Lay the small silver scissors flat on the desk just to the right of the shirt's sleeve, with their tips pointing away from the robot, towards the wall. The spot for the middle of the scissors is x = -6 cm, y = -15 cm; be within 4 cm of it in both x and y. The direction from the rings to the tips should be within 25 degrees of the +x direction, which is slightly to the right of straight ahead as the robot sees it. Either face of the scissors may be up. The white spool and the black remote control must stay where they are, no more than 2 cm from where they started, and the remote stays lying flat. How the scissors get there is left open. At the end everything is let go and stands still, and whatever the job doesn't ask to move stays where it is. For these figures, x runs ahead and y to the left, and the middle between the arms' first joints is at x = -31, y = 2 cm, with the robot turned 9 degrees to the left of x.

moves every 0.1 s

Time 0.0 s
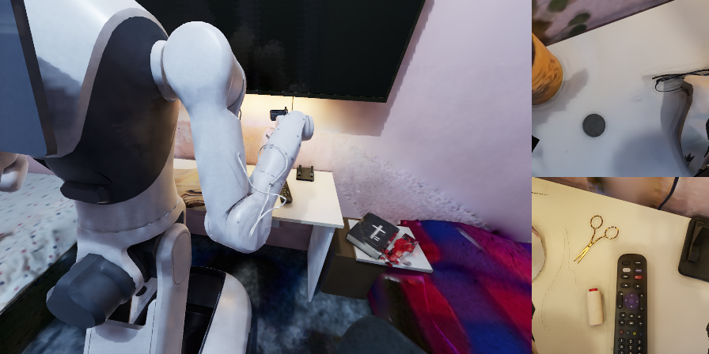C535 R518581430494560580600498510121e489566313 L317577462539559571587500451121e321559348

R494507503499488495460
R488513505497476489460
R488517507496472487460
R488516508497471487460
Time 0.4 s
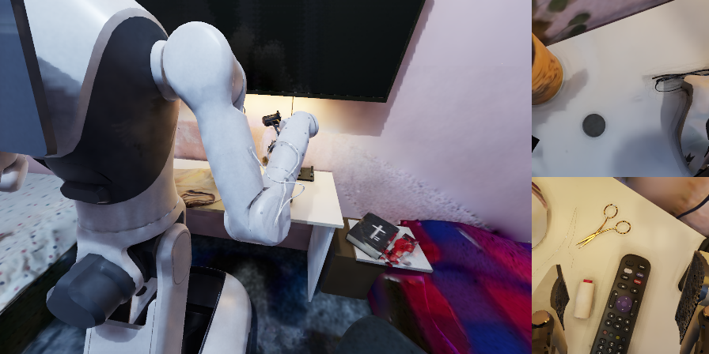C535 R513586432477564573590485541070e500563315 L317577462539559571587500451121e321559348

R489516507497471487463e555478508
R489516507497472486478e557474511
R490520505496471485493
R490519506496471486500
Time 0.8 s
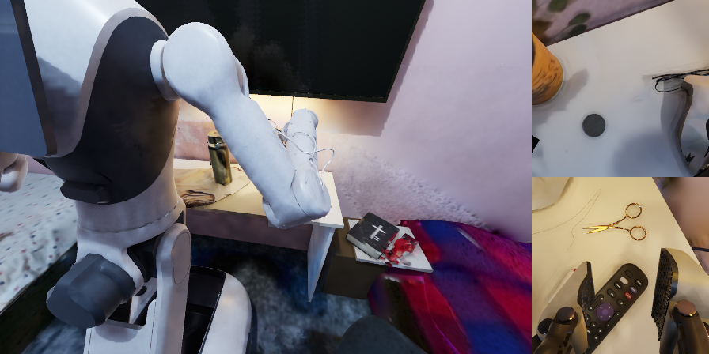C535 R508593435463572558562472574041e520554321 L317577462539559571587500451121e321559348

R492518507496471486500e565445530
R493519505495470485500e560440539
R496520504495471484500
R497518506496471485500
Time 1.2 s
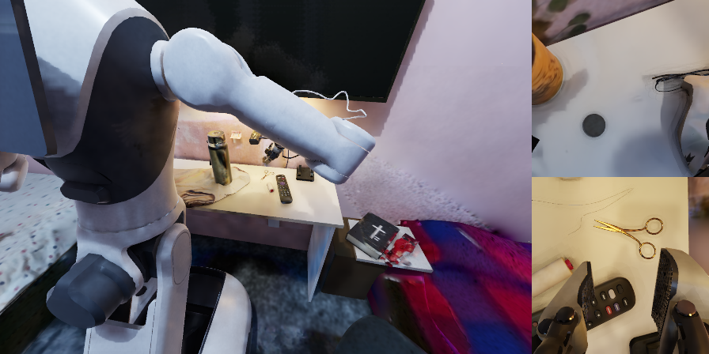C535 R502601437457582537521469593041e539535336 L317577462539559571587500451121e321559348

R497517508497471486500e520462552
R500517509498470484500e513465555
R500518510497468483500e506467559
R501519511497465482500e500469564
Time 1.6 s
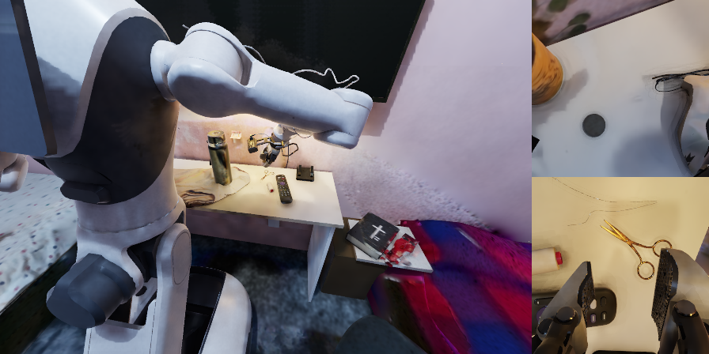C535 R499608439460589520484472594041e543525354 L317577462539559571587500451121e321559348

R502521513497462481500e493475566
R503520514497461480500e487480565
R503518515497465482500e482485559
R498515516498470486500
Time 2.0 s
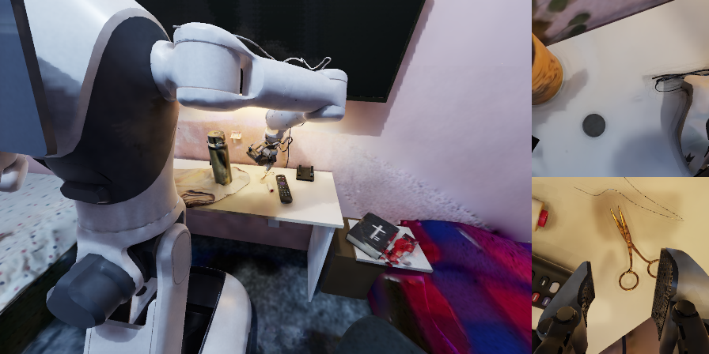C535 R500617443478598500435485574041e538519376 L317577462539559571587500451121e321559348

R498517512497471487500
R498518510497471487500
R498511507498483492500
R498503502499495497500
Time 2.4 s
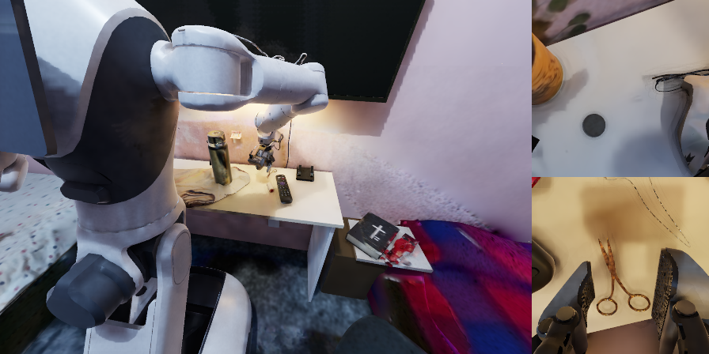C535 R499623446493599492414498551041e531517389 L317577462539559571587500451121e321559348

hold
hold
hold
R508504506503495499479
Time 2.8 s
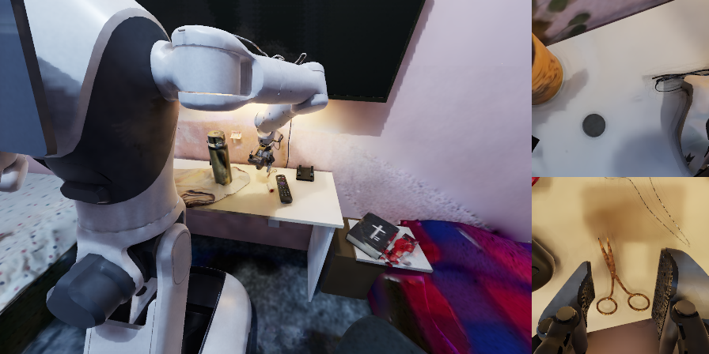C535 R499623447493599493413498550037e531517389 L317577462539559571587500451121e321559348

R515509512506490497479
R516514512506488496488
R512517511506488497500
R506516505503493499500
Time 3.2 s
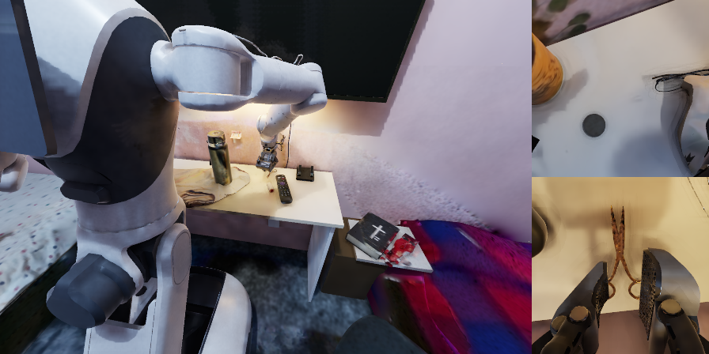C535 R505628452498600501407498535021e530518390 L317577462539559571587500451121e321559348

R502515498
R499510498
R499507498
R499504499
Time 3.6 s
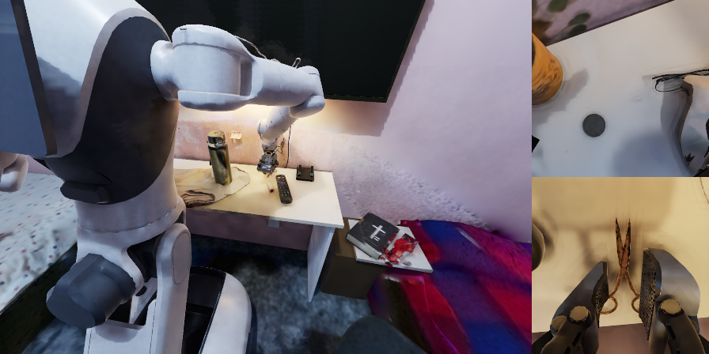C535 R505631452498600501406498535021e529520391 L317577462539559571587500451121e321559348

R499504499
R499503499500500500479
R499502499500500500479
R498502498500500500491
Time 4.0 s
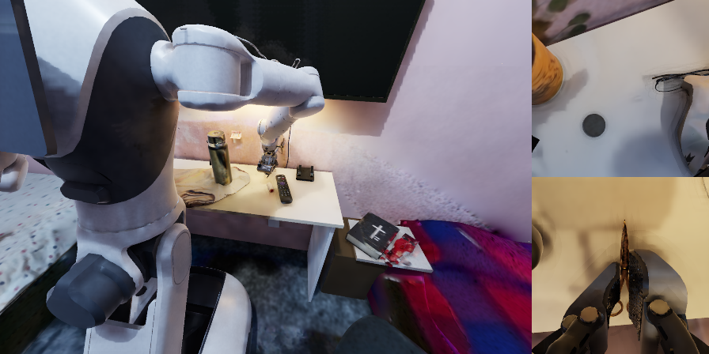C535 R505631452498600501406498535005e529520391 L317577462539559571587500451121e321559348

R499502497
R499502497
R499502498
R499497496
R498493494
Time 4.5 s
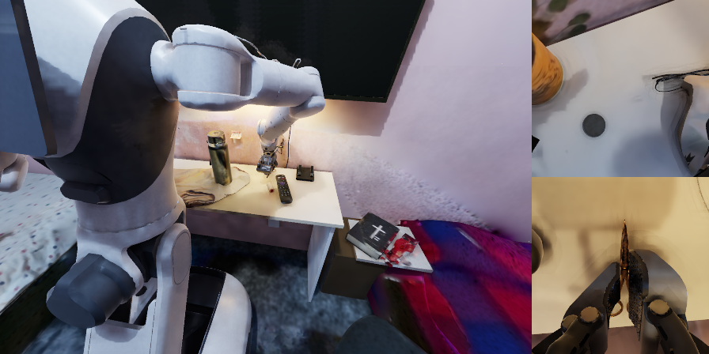C535 R505631451498600501406498535005e530519390 L317577462539559571587500451121e321559348

R499481492
R500470494
R501478499
R501490502
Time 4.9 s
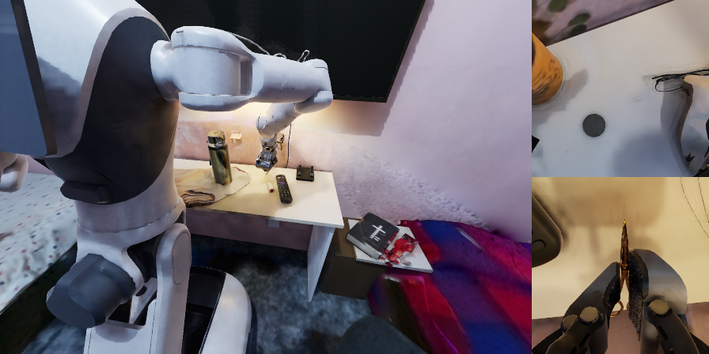C535 R504624448498600501406498535005e533515387 L317577462539559571587500451121e321559348

R501497502
R501498502
R501498502
R501498502
R501498502
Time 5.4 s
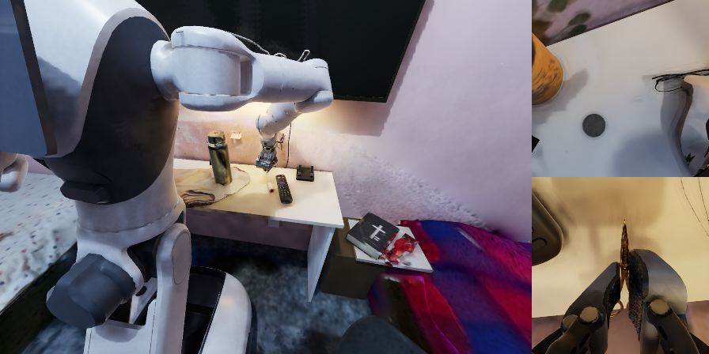C535 R504624448498600501406498535005e533515387 L317577462539559571587500451121e321559348

hold
hold
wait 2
R500496490500517500496
R500492481500534500496
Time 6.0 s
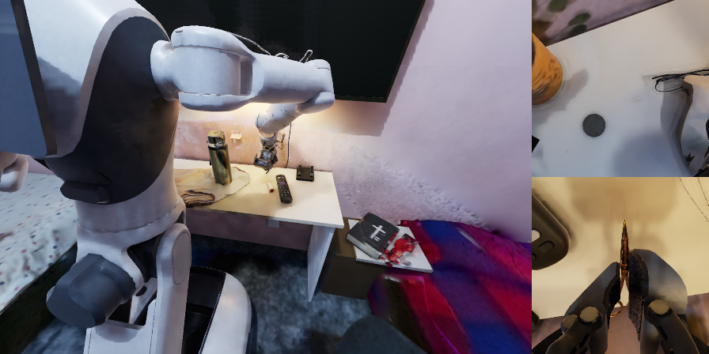C535 R505622447500600502414499551005e534515385 L317577462539559571587500451121e321559348

R498493475500539501496
R498495473500539502497
R501493472499544499496e510481489
R503492467498550498497e512489482
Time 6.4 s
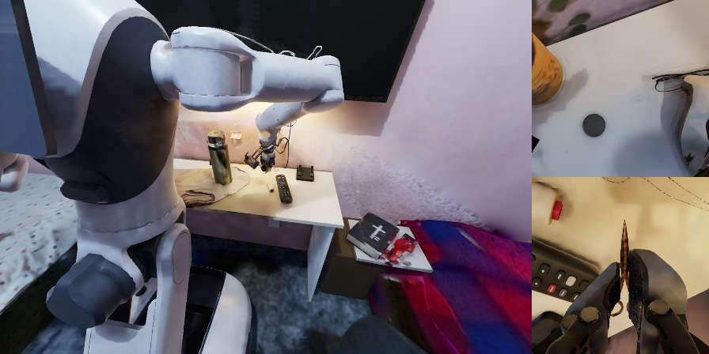C535 R503620440497600504444495583005e538513379 L317577462539559571587500451121e321559348

R501493461497555498497e512495477
R499494456496559499497e513498475
R498495452495562499496e512501473
R497496450493562499497e511504473
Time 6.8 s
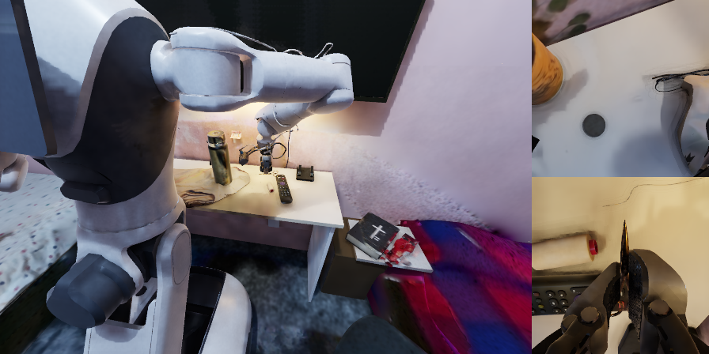C535 R503618431499600506505494600005e541513373 L317577462539559571587500451121e321559348

R493498452493557499496e508507476
R489500463496545500497
R486501473499540501497
R486502476499539501497
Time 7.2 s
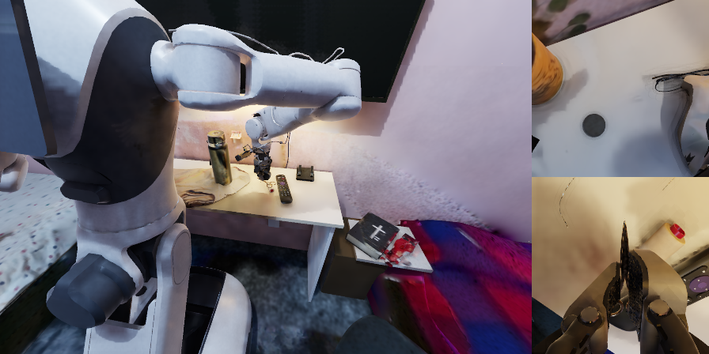C535 R498618416502600502569497573005e544515366 L317577462539559571587500451121e321559348

R484503477499538501497
R482503479499539500497
R480505481499539500497
R478506483500538501497e497520493
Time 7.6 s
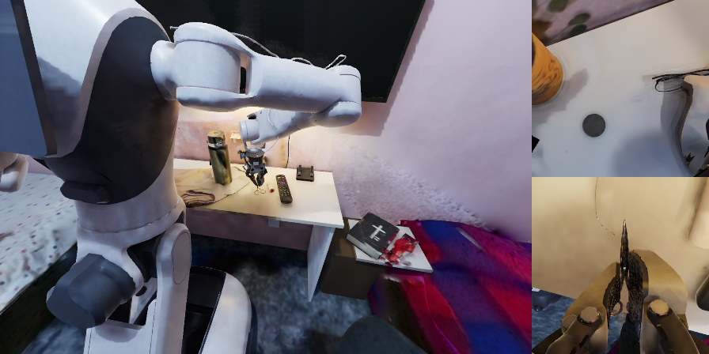C535 R492619408503600501598497522005e543519364 L317577462539559571587500451121e321559348

R476508485500538501497e495525493
R476510484498538505497
R484507489498522501497
R484517492499508498497e488467558
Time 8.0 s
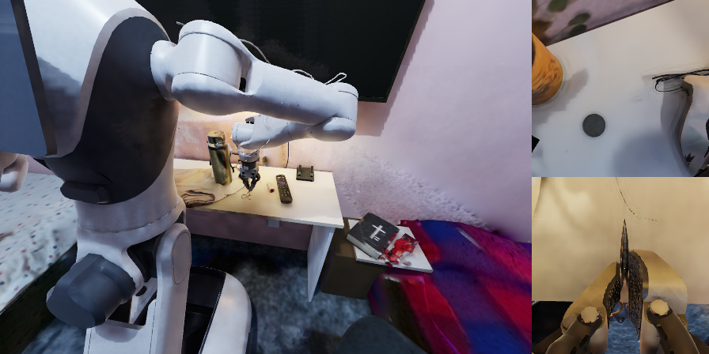C535 R482622404497600500598503481005e542525363 L317577462539559571587500451121e321559348

R475528494499505497497e480473573
R491527498500503493497e480477564
R507521502501501492497e484484542
R507510503501498495497
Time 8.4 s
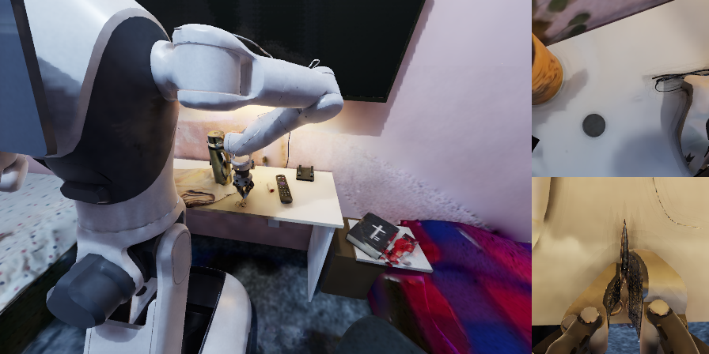C535 R478630402501600500597499477005e537519380 L317577462539559571587500451121e321559348

R501504502
R500503499
R500502498e498497504
R500502498e499497504
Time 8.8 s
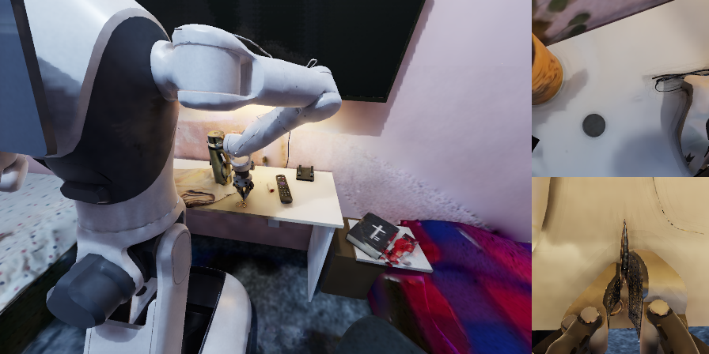C535 R478631402502600500597498478005e536519381 L317577462539559571587500451121e321559348

hold
hold
hold
hold
R500500499499500500515
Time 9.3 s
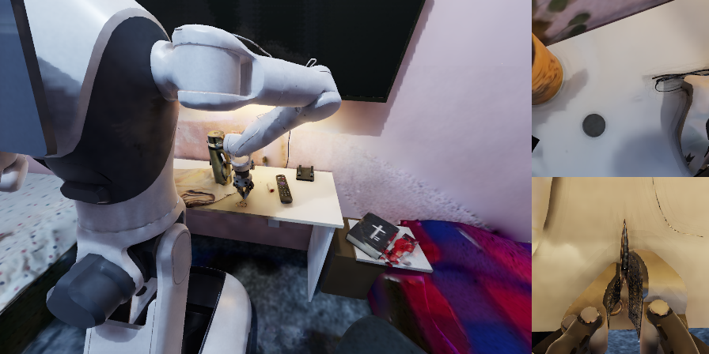C535 R478631403502600500598498478006e536519381 L317577462539559571587500451121e321559348

R500500499500500500515
R500500500500500500511
hold
hold
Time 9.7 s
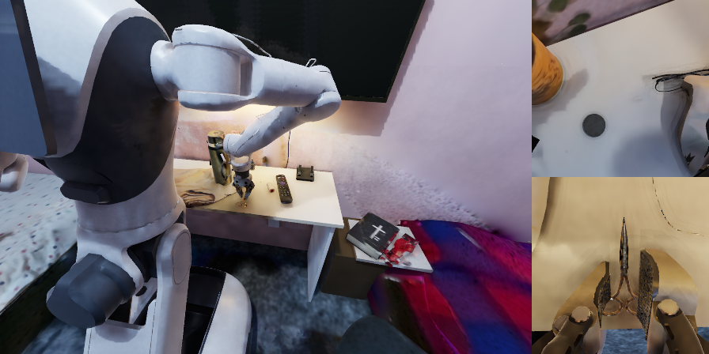C535 R478631403502600500597498478018e536518382 L317577462539559571587500451121e321559348

hold
hold
R500493500500500500514
R500486500500500500514
R502476502505500499527
